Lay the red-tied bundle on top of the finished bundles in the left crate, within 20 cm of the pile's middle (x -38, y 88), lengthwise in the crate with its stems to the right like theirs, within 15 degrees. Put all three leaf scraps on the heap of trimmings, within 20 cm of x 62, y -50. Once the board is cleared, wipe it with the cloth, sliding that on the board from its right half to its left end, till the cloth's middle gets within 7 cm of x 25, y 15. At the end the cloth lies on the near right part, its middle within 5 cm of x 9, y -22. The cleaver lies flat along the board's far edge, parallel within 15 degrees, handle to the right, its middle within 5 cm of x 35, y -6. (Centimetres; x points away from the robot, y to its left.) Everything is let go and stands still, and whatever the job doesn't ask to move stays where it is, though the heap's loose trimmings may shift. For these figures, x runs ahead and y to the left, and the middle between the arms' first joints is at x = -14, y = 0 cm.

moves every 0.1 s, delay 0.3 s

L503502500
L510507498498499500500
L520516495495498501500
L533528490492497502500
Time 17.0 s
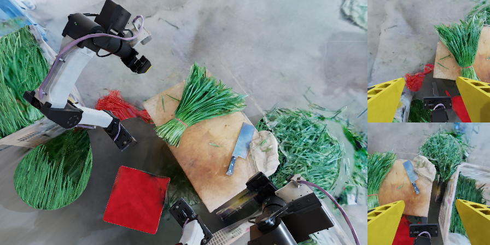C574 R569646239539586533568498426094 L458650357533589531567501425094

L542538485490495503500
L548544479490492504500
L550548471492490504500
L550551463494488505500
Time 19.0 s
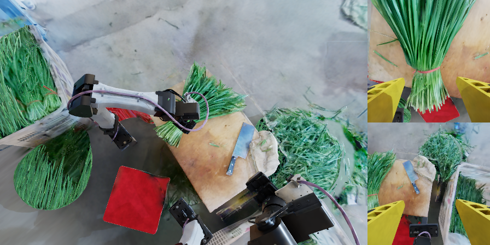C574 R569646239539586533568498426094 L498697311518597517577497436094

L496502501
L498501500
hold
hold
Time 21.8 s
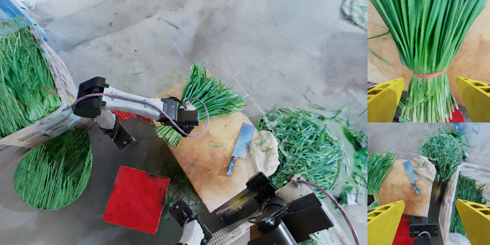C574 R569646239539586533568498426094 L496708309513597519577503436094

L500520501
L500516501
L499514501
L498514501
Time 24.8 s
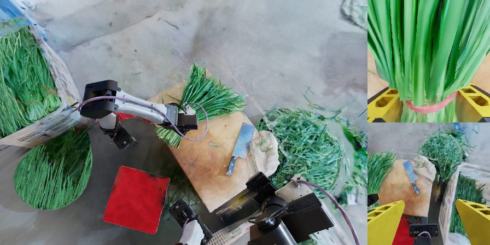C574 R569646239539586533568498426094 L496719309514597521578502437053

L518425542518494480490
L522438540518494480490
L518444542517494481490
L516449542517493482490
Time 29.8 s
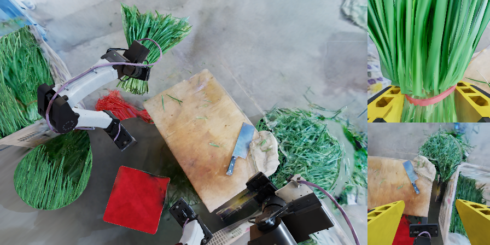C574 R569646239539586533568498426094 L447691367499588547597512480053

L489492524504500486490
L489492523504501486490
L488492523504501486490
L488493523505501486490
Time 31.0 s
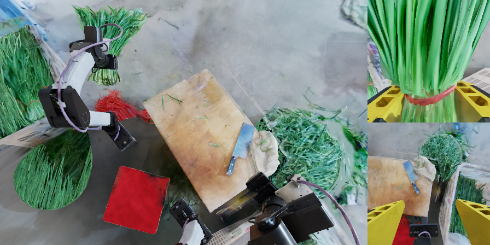C574 R569646239539586533568498426094 L406693377486591539599513506053

L485478526515505486490
L483478525515505486490
L482478525516505487490
L483478525516506487490
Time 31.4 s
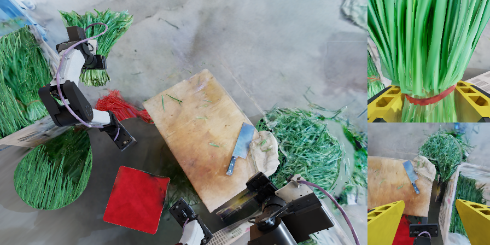C574 R569646239539586533568498426094 L392694376483592536598513513053

L483478525517506487490
L482478525517506487490
L483478525518506487490
L482479524518506488490
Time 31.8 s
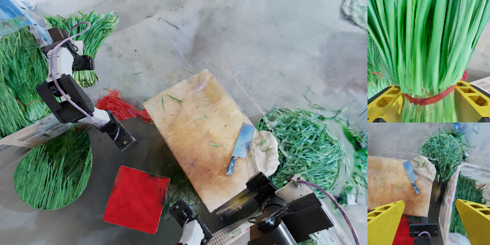C574 R569646239539586533568498426094 L378694374481592533597513520053

L482479523519506488490
L482479523519506488490
L481479523519506488490
L481479524520506488490
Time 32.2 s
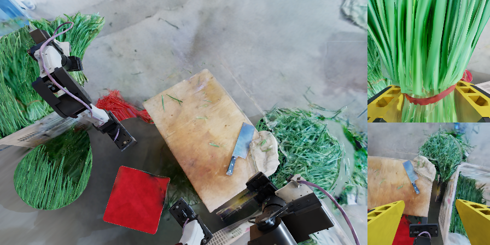C574 R569646239539586533568498426094 L364694371479593531596513526053

L482479524521506488490
L482479522521506488490
L481479522521506489490
L481479522521505489490
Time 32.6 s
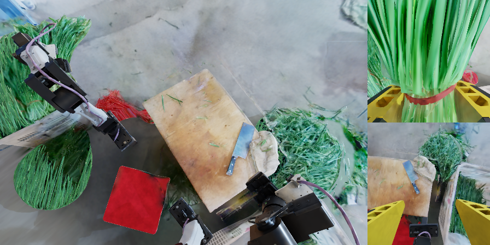C574 R569646239539586533568498426094 L350694367476593528594514532053

L481480522522505489490
L480480521523505489490
L481480521523505490490
L480480520523505490490
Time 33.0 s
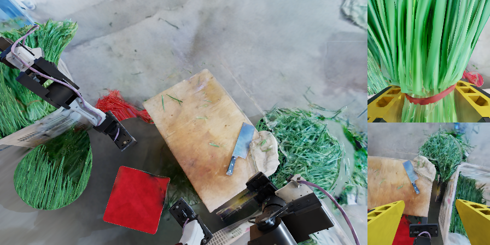C574 R569646239539586533568498426094 L337694362475593526592514537053

L480479520524505491490
L480479521524505491490
L479479521525504492490
L479479521525504492490
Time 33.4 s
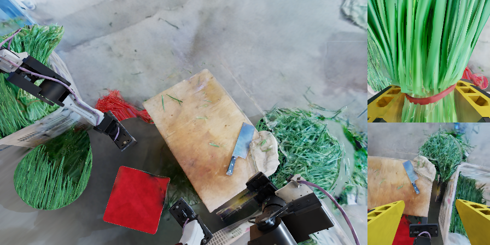C574 R569646239539586533568498426094 L324694356474594523589514543053

L479480521525504492490
L478482522525504492490
L477484521525504493490
L479486522526504493490
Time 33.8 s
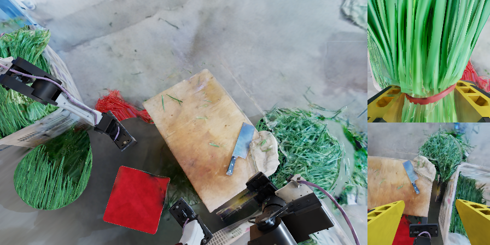C574 R569646239539586533568498426094 L311694350472594521586515548053

L481493523526506493490
L483499525526507494490
L486503527526508494490
L494497533527509494490
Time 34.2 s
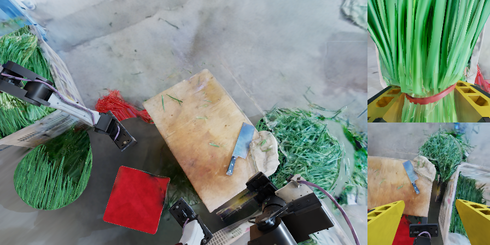C574 R569646239539586533568498426094 L299696343471594518583515554053

L496495536527509496490
L498493538527509497490
L499496537526509497490
L498498535526508496490
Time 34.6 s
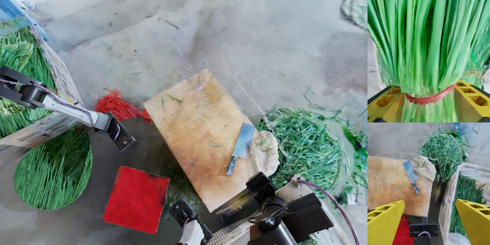C574 R569646239539586533568498426094 L292703338473595518582513555053

L500498534525508495490
L501498533524507495490
L503498531523506495490
L505499530523506494490
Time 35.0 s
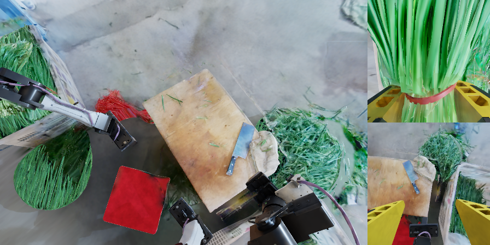C574 R569646239539586533568498426094 L289705339472594521583513554053

L505500529522506494490
L505501528522505493490
L506499528521505493490
L508498528521504493490
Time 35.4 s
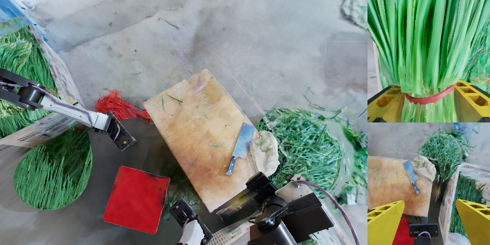C574 R569646239539586533568498426094 L287706339471593523584513553053

L510497528521504493490
L511497528520504493490
L511497528520504493490
L511497527520504492490
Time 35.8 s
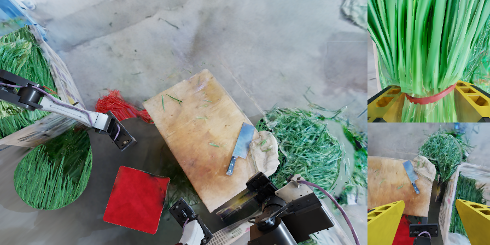C574 R569646239539586533568498426094 L285707339471593524584513552053

L511497528520504493490
L510496527520504493490
L510494526518505494490
L509492525517506495490
L509491524515506497490
L508489523514507498490
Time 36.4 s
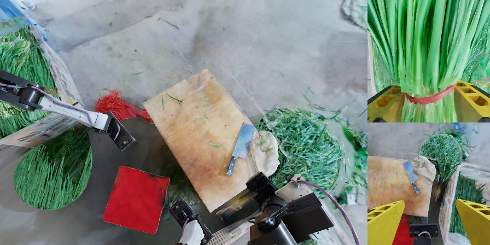C574 R569646239539586533568498426094 L286708340473592527584509554053

L508488522513507498490
L507489522512507498490
L506492521512507499490
L503494519511506501490
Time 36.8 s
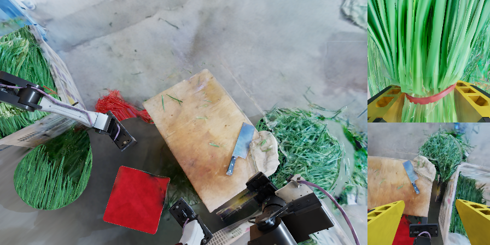C574 R569646239539586533568498426094 L286709341475592530583505555053

L501497516509505501490
L500501515508505502490
L501504514508504502490
L501507513508504501490
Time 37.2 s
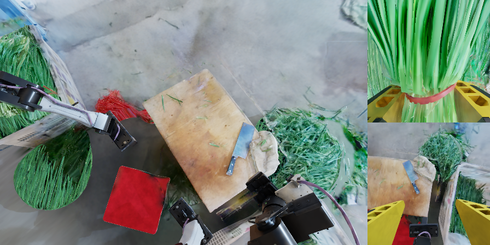C574 R569646239539586533568498426094 L288709342477591534584501554053

L502508513507504501490
L501506513507504501490
L501509513507504501490
L502511511506504500490
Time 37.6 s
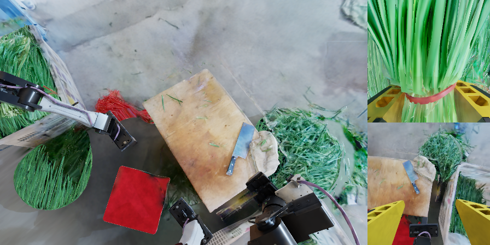C574 R569646239539586533568498426094 L288711343477591534584501554053

L503513510506504500490
L504514509505504499490
L505517509505504499490
L505519509504503499490
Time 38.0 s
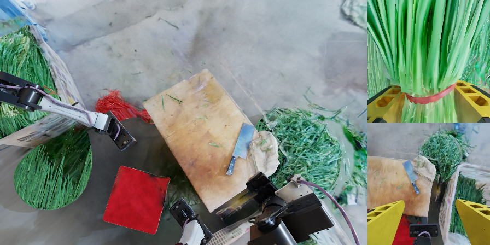C574 R569646239539586533568498426094 L287712343475590536584501554053

L505521508504503498490
L506523508503503498490
L507524507502503498490
L508527507501503497490
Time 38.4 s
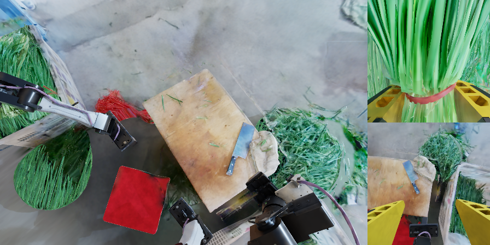C574 R569646239539586533568498426094 L286713344475589539585501553053

L500500500500500500490
L500500500
hold
hold
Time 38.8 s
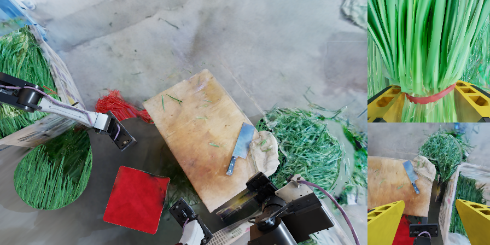C574 R569646239539586533568498426094 L285713344473587541585502552053

L500504501
L500506501
L500507500500500500520
L500507501500500500520
L500507501500500500540
L503507501500500499523
L514513497497500493512
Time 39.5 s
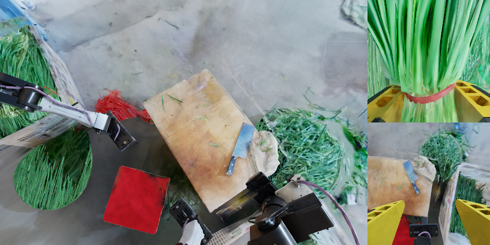C574 R569646239539586533568498426094 L285713344473587541585502553062

L523518493495500489500
L524500493495499488500
L523482493495499488500
L524465490495499489500
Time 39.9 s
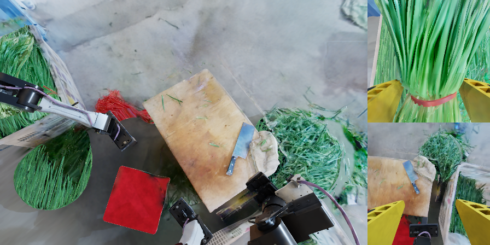C574 R569646239539586533568498426094 L279709346464582545585508552093

L526459486495500489500
L535465478494500487500
L540470473494500485500
L543477465494499484500
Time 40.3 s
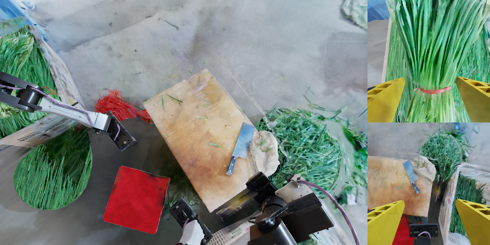C574 R569646239539586533568498426094 L278697346463581545585509552093

L542478459494499484500
L537493468494500485500
L532506479494500486500
L530519489494501485500
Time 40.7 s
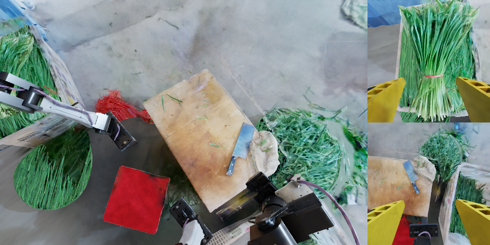C574 R569646239539586533568498426094 L282680342463581546585510552093

L526524492494501485500
L523524492494501486500
L521523493495501487500
L518521493495500489500
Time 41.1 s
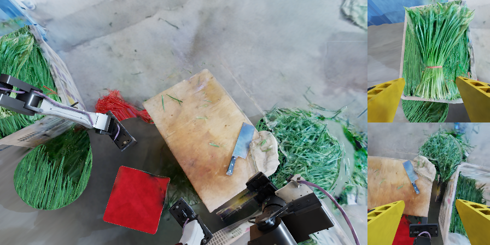C574 R569646239539586533568498426094 L285674336463581545584509553093

L514519494496500490500
L511515495496499493500
L506509496498499496500
L502507498
